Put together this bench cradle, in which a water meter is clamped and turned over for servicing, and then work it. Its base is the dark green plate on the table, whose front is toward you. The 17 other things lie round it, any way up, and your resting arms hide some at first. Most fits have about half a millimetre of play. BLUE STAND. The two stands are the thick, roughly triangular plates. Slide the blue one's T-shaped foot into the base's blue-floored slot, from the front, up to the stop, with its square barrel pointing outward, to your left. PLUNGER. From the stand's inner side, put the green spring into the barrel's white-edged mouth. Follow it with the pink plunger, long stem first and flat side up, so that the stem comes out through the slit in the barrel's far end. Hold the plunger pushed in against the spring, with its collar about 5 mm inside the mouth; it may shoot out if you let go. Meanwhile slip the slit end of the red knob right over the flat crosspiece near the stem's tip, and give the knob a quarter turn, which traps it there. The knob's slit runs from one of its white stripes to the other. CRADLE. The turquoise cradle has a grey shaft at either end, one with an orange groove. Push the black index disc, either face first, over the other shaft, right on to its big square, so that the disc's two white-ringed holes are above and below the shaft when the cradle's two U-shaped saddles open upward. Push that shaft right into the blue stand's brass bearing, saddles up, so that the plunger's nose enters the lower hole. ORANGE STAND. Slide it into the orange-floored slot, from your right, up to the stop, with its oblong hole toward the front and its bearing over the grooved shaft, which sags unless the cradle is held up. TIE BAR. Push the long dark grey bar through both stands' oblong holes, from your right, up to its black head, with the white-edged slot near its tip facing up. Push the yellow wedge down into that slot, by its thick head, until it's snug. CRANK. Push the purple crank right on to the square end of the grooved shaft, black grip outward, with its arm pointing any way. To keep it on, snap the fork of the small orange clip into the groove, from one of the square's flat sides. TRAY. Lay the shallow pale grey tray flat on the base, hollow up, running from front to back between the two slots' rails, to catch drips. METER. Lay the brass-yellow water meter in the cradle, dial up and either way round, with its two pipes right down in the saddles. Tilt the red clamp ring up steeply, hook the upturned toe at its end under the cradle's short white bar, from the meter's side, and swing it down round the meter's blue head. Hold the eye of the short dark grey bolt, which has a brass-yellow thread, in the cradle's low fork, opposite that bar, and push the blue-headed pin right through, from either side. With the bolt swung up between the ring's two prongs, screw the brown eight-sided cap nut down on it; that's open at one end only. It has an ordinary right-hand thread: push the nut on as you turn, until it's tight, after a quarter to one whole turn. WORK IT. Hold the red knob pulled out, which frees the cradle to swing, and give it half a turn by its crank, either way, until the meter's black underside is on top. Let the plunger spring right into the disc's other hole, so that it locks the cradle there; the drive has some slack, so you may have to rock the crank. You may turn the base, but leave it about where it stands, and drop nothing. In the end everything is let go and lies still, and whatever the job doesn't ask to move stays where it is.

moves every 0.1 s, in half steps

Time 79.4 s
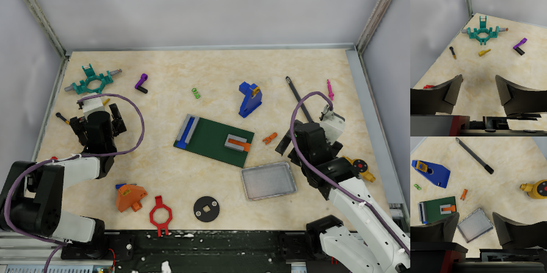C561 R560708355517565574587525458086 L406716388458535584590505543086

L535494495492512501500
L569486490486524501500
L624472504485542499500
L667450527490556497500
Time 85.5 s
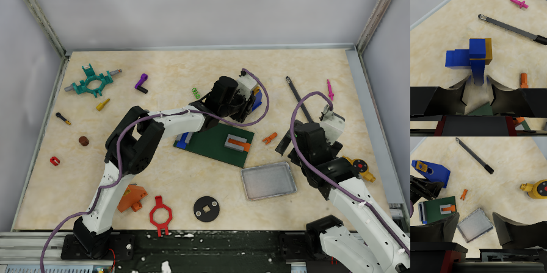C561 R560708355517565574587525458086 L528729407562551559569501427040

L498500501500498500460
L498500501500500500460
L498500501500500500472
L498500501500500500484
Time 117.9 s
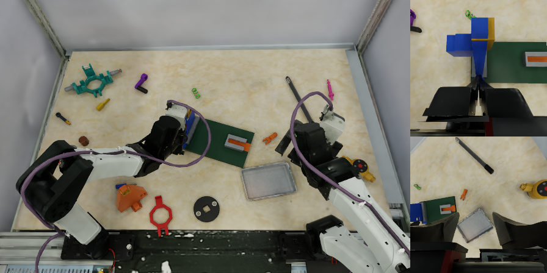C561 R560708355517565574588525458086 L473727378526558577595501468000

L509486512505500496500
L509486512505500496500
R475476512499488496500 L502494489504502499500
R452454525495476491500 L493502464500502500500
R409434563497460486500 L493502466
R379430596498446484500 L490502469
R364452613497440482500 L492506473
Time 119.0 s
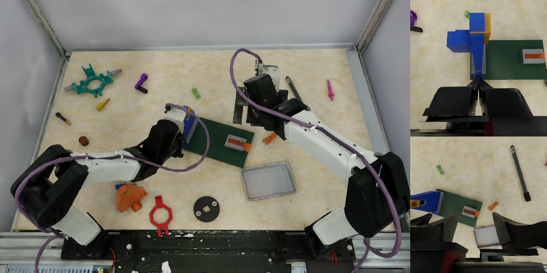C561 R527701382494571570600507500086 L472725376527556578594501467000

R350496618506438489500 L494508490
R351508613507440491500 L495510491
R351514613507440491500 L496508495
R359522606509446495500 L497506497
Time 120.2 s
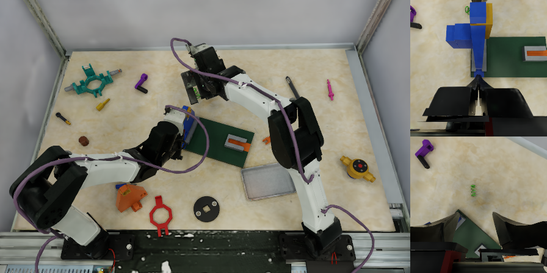C561 R492715414473573563591498541086 L471727374526558577595501467000

R479478506507494506500
R482482505506494504500
R485484506504496505500
R491488505
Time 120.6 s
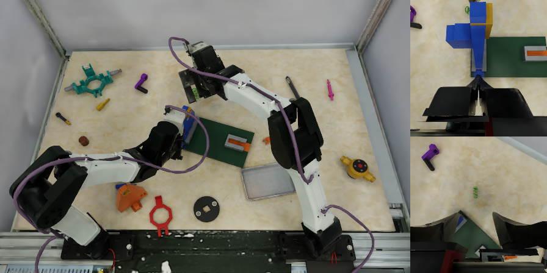C561 R490713414470571564590499543086 L471727374526558577595501467000

R495494504
hold
R502504499
R504504499
R504504499
R502504499
R502504499
R502504499
R502504499
R502504499
R502504499
R502504499
R502504499
R502504499
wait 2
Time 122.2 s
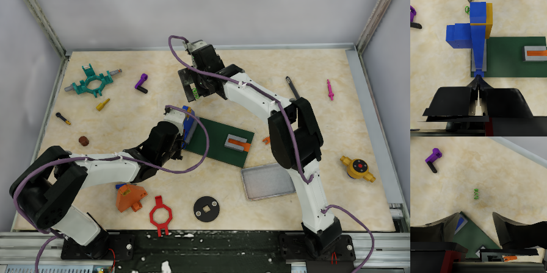C561 R489712414470570564590499544086 L471727374526558577595501467000

R493514516500500500471
R485526534503498501471
R482548541503500501462
R484562541505500502482
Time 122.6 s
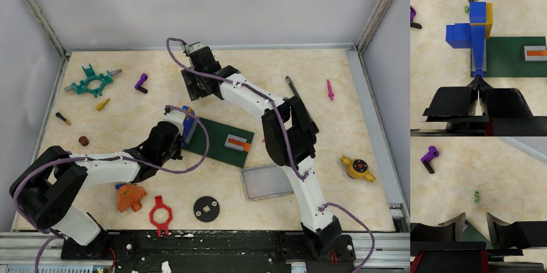C561 R487719417470571563590499544047 L472727374526558577594501467000

R487540528505498502488
R490530525506498504500
R493524520506498504500
R495522521505500502500
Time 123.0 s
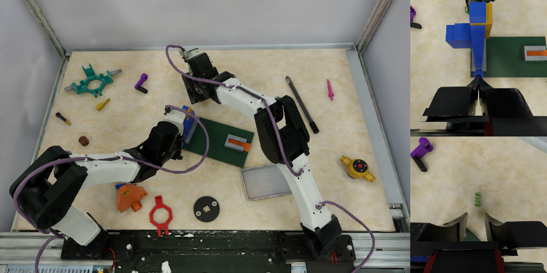C561 R485726419469571563590500544041 L472727374526558577594501467000

R498528518
R500530517
R499522520
R499510520
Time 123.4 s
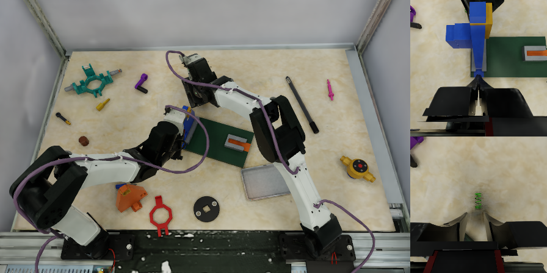C561 R485733420470573562590499544041 L472727374526558577594501467000

R499500524
R496492527505500502500
R494492530505500502500
R496498527
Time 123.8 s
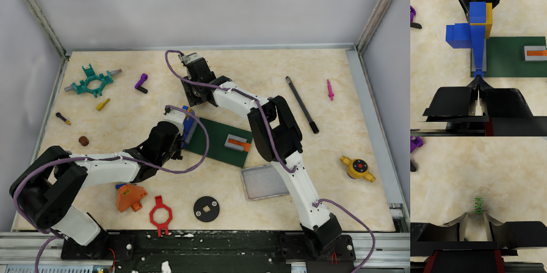C561 R483734423469571563590500544041 L472727374526558577594501467000

R502504516
R504502511
R507498508
R507498506
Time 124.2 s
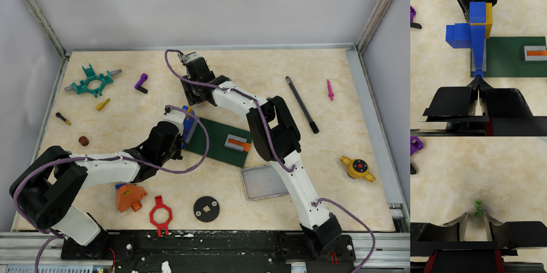C561 R483734424469571564590500544041 L472727374526558577594501467000

R508498505
R508498505
R508500503
R505498502
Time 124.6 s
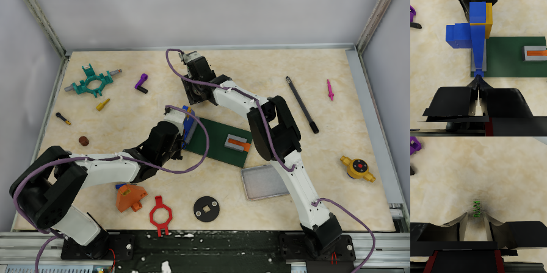C561 R484734425469571564590499544041 L472727374526558577594501467000

hold
hold
hold
R499502496
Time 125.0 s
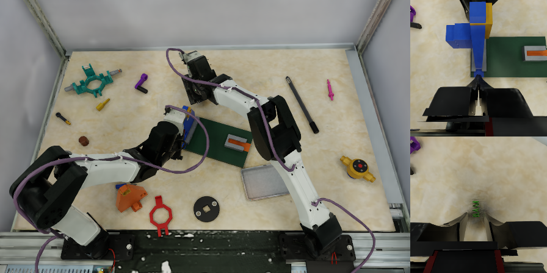C561 R484734425470571563590499544041 L472727374526558577594501467000

hold
hold
R500500500500500500460
R500500500500500500460
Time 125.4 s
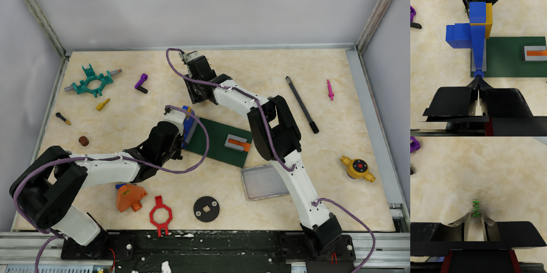C561 R484734425470571563590499544022 L472727374526558577594501467000

R500500500500500500473
R499500498500500500485
R500500500500500500485
R502500499500500500485
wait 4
R505478485495496498490 L478472476500508528500
R509454473489494494490 L455444451501516553500
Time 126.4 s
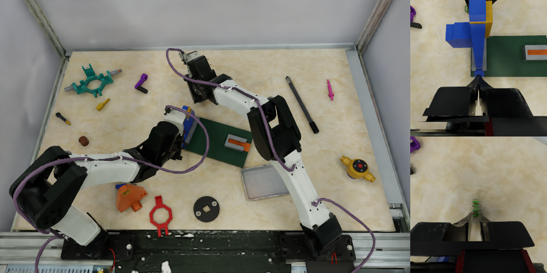C561 R484734425470571563590499544016 L470727373525560576594505466000

R513414456484484493490 L471388460521530576500
R517374440481474495490 L502336482541542585500
R521332426484460502490 L531362507552546591500
R519296417487450510490 L535418512553544598500
